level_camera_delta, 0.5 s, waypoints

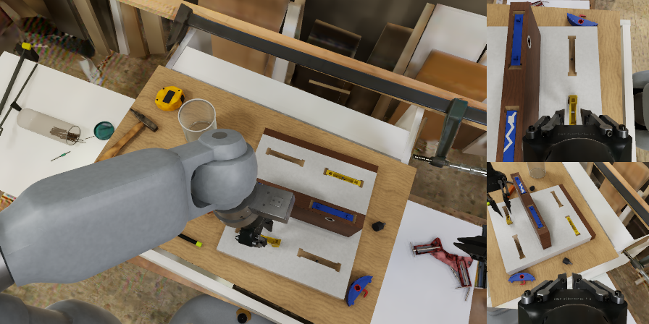R 352 588 93, -36 85 39, 73 0 68, 8. L 48 718 126, 28 95 -11, -35 -1 -94, 27. Camera 1161, 0 93 37, 100 0 0

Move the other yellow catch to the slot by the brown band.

R500500500500500500500 L506514496500500500501
